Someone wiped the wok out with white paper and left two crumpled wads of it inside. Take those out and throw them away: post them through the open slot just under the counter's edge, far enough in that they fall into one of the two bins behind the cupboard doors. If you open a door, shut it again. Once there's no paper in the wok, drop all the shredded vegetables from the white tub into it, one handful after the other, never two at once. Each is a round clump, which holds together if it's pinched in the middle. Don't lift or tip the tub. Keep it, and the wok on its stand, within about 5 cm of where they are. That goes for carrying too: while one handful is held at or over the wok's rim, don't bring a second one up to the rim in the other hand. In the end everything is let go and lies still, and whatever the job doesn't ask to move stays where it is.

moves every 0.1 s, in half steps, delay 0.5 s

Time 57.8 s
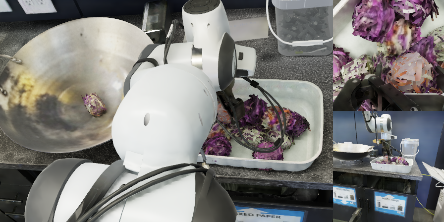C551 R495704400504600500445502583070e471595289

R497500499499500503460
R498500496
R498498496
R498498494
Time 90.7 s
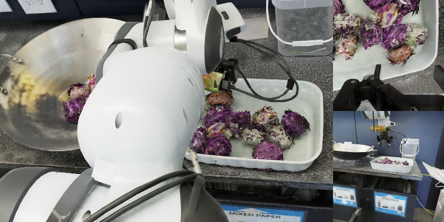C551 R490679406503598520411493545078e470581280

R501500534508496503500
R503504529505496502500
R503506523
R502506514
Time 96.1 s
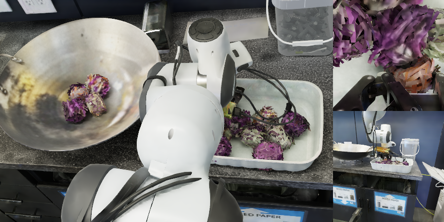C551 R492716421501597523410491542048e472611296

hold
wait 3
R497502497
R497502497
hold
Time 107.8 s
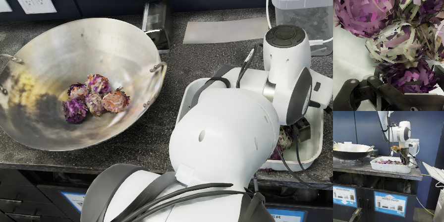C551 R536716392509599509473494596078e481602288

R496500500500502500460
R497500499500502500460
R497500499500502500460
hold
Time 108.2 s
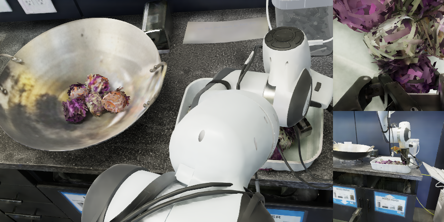C551 R537716393512599510472494596053e481603289

hold
hold
hold
hold
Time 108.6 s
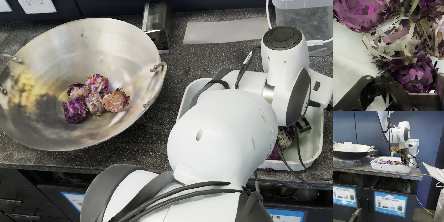C551 R537716393512599510472494596051e481603289

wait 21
R496478495
R491456493
R475410486
R461370484501498502490
R431342474499494503490
R404328466497490503490
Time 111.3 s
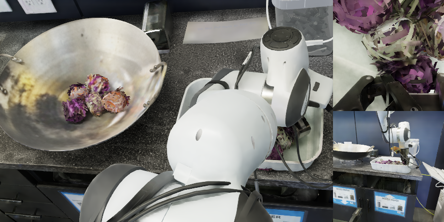C551 R537716393512599510473494596050e481602289

R371338460496486506490
R352352455496484506490
R336376457496482506490
R328394460496482506490
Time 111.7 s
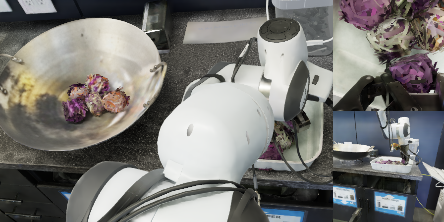C551 R535706392513598511472493596050e478595286

R320414467497480508490
R317426475497480508490
R315442487499478507490
R315452496499478507490
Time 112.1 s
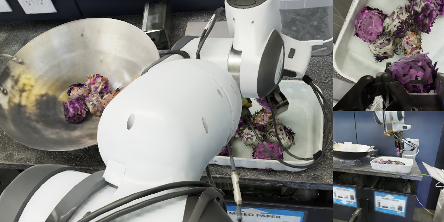C551 R519683390512599512466492594050e471578277

R313464507499478507490
R314474515499478507490
R317484527499478507490
R319492537499478507490
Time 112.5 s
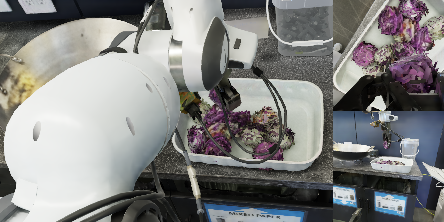C551 R493672386508599512457492590050e461567268

R323502548499480507490
R326512560498480505490
R331526578498482505490
R333536590498482505490
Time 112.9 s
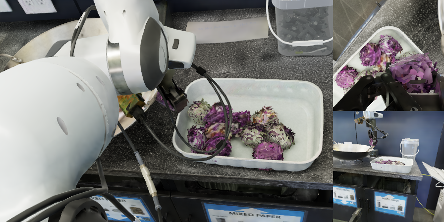C551 R464668387505599513446491584050e454564265

R339550603498484505490
R342560610498486505490
R354574614498490505490
R365588613498494505490
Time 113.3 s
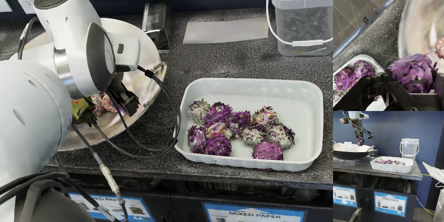C551 R437669390501599514438490578050e448565268

R402588598498498505490
R434584583
R470554564
R488524550
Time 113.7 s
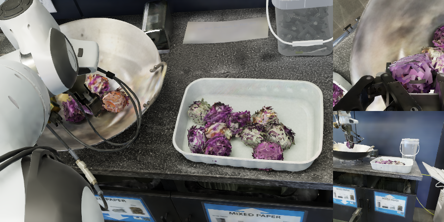C551 R413677398499599514431489572050e442574279

R497498540501502502528
R496486532500502500528
R495484526498500501528
R496488521498500501521
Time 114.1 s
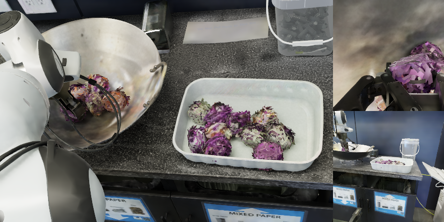C551 R398691407497599513429489570050e437588290

R495492524501500502512
R495490526
R496486523
R499484518
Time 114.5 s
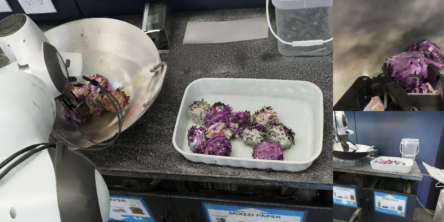C551 R397694410497599513430488570062e436592293

R499486509
R499490503
R499496498
R498500494
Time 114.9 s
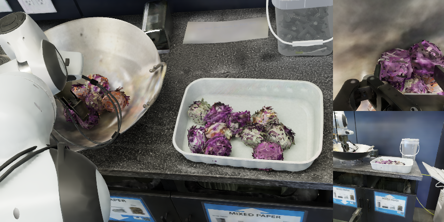C551 R397694411497599512430490571079e435594294

R498500494
R498500494
R500500494
R500500494
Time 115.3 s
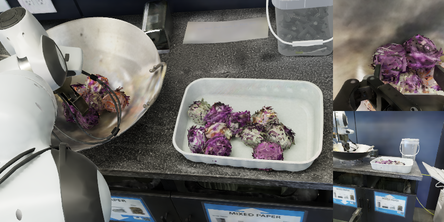C551 R397692413497599514430488571079e435595294

R500500494
R500500496
R500500496
R500500496
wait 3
R502496499
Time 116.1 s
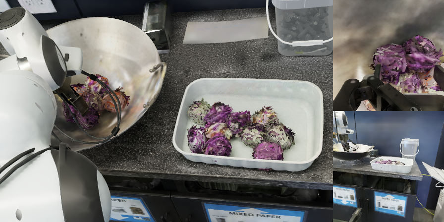C551 R397692413497599513430488570079e435595294

R502496499
R502496499
R502496499
hold
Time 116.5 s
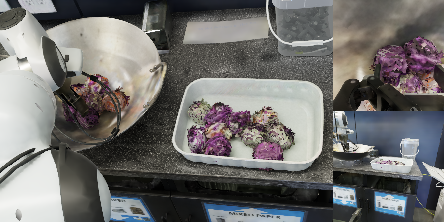C551 R396693413497599513430488570079e435595294

hold
hold
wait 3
R512476497
R526450494
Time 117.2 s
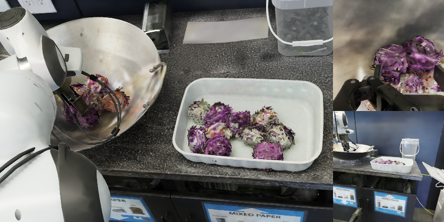C551 R397692413497599513430488570079e435595294

R569428478500498500500
R610416462497494499500
R645426443495488498500
R665438428493482499500
R670456420492478497500
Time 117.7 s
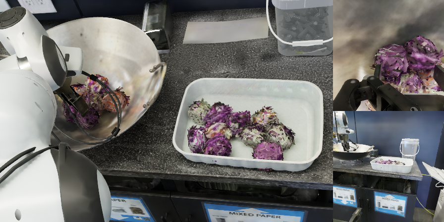C551 R397691413496599513430488570079e436593293

R668468419492474497500
R664478420492472497500
R659482424493470499500
R659488429493468499500
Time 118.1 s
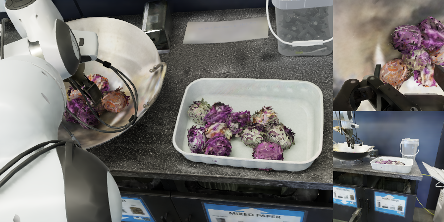C551 R413680410495599514427487567079e443585288

R658490431493466499500
R658492433493466499500
R657494436493466499500
R658498438494468500500
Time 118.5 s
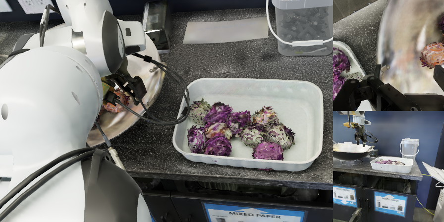C551 R440675400495599510419490558079e454575279

R658502442494470500500
R659508444494472500500
R659512446494474500500
R657524451496480500500
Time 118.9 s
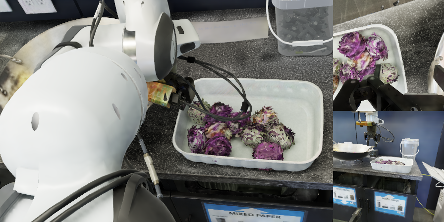C551 R467675390495600506410492543079e462571272

R655534456496484500500
R622550472496490502500
R592560486498494501500
R553546509
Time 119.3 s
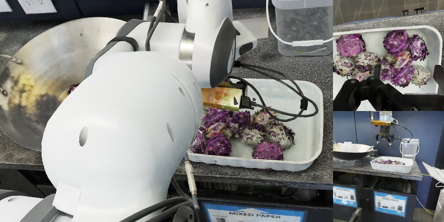C551 R493676380494600503405494529079e469570268

R530530525
R518512534
R516504534
R516500534
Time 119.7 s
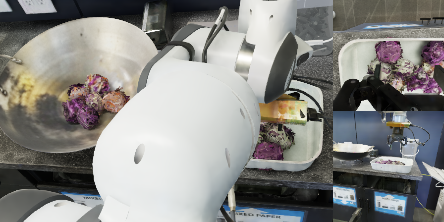C551 R514680370494600500403494522079e475571266

R515502533
R514504529
R514504523
R512504513
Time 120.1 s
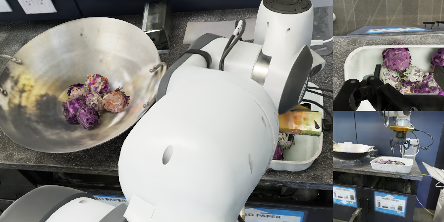C551 R517685368493600499403493522079e478573267

R510502504
R506498500
R503496497
R500496496
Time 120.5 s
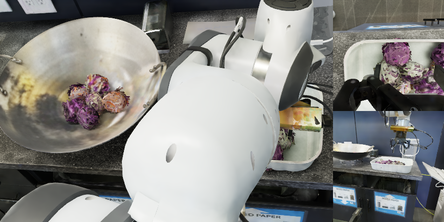C551 R518685371493600500403493521079e478574268

R498498496
R498498494
R498498494
R498498494
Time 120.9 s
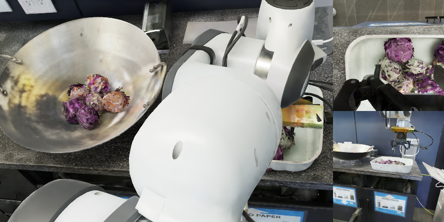C551 R520685372494600501402494521079e479575269

R498498494
R498498494
R498498494
R498498494
R498498494
R498498494
R498498494
R498498494
R498498496
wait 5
R496534502
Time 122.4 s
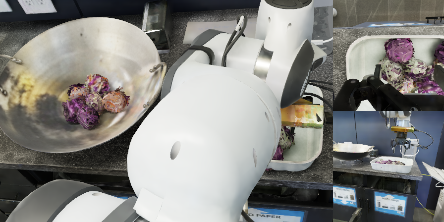C551 R520685372494600500402494521079e479575269

R492568501
R491608504
R489636509
R493638514
R494628517
R499604518
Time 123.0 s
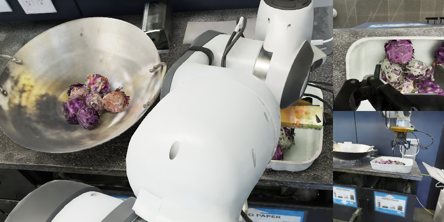C551 R519686371494600500402494521079e479575269

R501586519
R504556520
R504532520
R506516521
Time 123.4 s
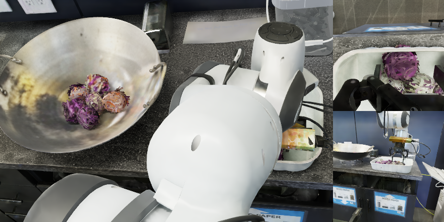C551 R517703370494600499402495521079e481579272

R506510521
R508508520
R508510519
R507510517502500499460
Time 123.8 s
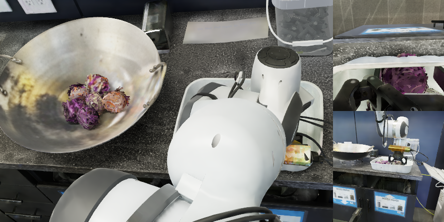C551 R516714369494600499402494521079e483585276

R503512514500500500460
R502510510500500500460
R502506506500500500460
R501502502500500500460
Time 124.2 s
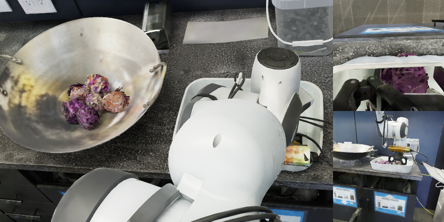C551 R516714370494600500402494521079e483585276

R499502498498500501460
R498500496498500501460
R498500496498500501460
hold
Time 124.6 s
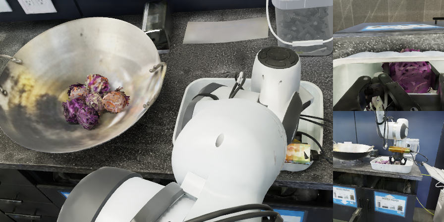C551 R517716372495600500402495521053e483587277

hold
hold
hold
hold
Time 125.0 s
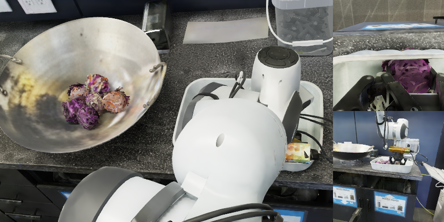C551 R517716372495600500402495521050e484587278

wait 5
R498476496
R498452496
R488402496
R475356497
R442324496506500500490
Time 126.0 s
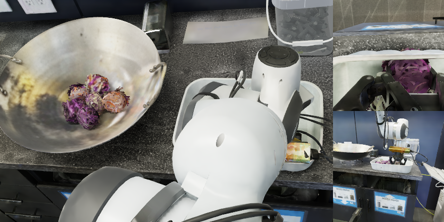C551 R517716372494600500402495521050e484587278

R413310492507500501490
R374328489509502501490
R351350483507502501490
R329384490506502500490
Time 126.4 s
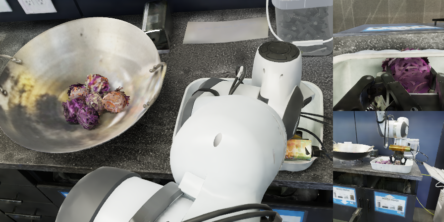C551 R517712372495600498402495521050e482585277

R321408495506500500490
R317434508508500499490
R319450518509502501490
R325466531511502500490
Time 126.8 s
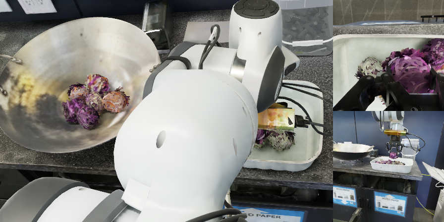C551 R506687375495600501402495521050e475574270

R330476544511502500490
R336490558513502499490
R343498575514500498490
R346512593514500498490
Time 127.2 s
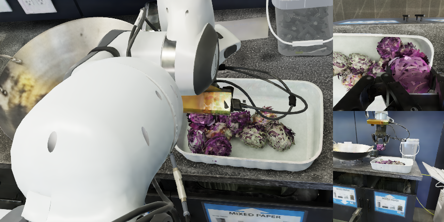C551 R480674379496600503402496520050e464566266

R347526608513500501490
R353542621512500502490
R358554629512500502490
R372570632510502503490
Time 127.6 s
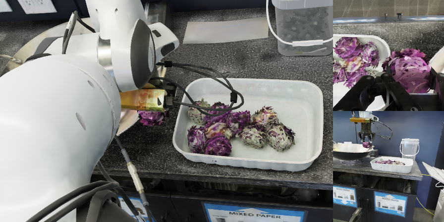C551 R453671384497600505402496521050e457566268

R384582629508502503490
R418584607506502504490
R448580584
R478550557
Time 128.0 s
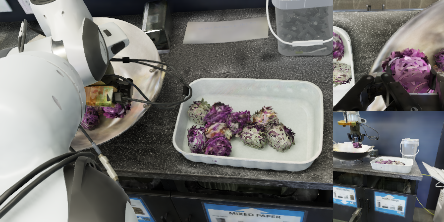C551 R429675396499600509402497521050e451573277

R492516540
R499490529504500500529
R499478520504500500529
R497476514504498500529
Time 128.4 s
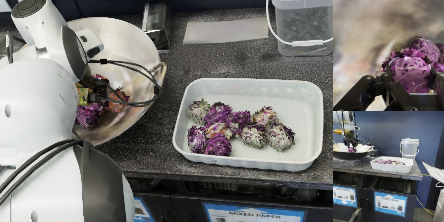C551 R412688409498599512402496521050e445588290

R496482510503498501521
R498488505502498499512
R498494501
hold
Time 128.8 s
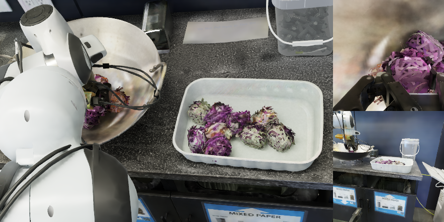C551 R410695414498599512402495522053e443596295

hold
hold
hold
hold
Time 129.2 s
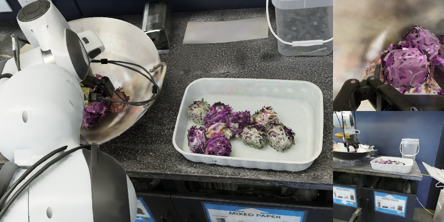C551 R410692416498599513402495522078e443596295

hold
hold
hold
R508472493
R514444488
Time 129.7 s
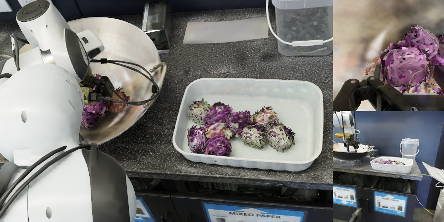C551 R410692416498599513402495521078e442596295

R547410461498494501500
R578386438498490501500
R615390410494480502500
R634402389492472501500
R647426379490462502500
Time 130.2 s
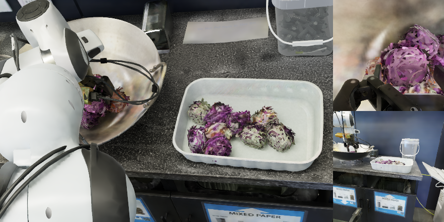C551 R410692416498599514402496521078e443595294

R649446379490456502500
R651464384489452500500
R651474393491450499500
R652484406492446501500
